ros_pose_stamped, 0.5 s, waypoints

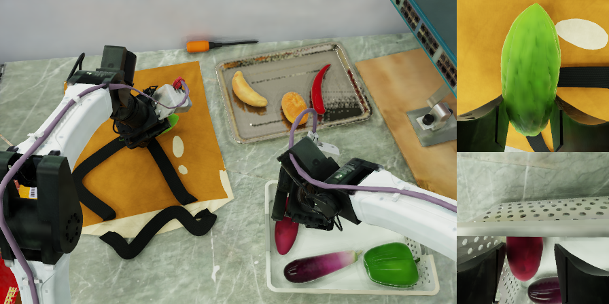R 265 -104 35, 32 10 -94, -25 -95 -18, 60. L 486 205 33, 25 -26 -93, -92 -36 -15, 41. Camera 21 38 804, 46 -3 -89, -8 -100 -1
right_pose: {position: {x: 0.2652, y: -0.1043, z: 0.0353}, orientation: {x: -0.976, y: 0.138, z: -0.153, w: 0.073}}
right_gripper: {position: 0.0601}
left_pose: {position: {x: 0.4864, y: 0.2047, z: 0.0326}, orientation: {x: 0.803, y: -0.567, z: 0.181, w: 0.036}}
left_gripper: {position: 0.0414}

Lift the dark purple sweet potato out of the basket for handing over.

right_pose: {position: {x: 0.2683, y: -0.1008, z: 0.0289}, orientation: {x: -0.974, y: 0.139, z: -0.161, w: 0.079}}
right_gripper: {position: 0.0596}
left_pose: {position: {x: 0.4891, y: 0.2024, z: 0.0387}, orientation: {x: 0.800, y: -0.565, z: 0.197, w: 0.037}}
left_gripper: {position: 0.0000}
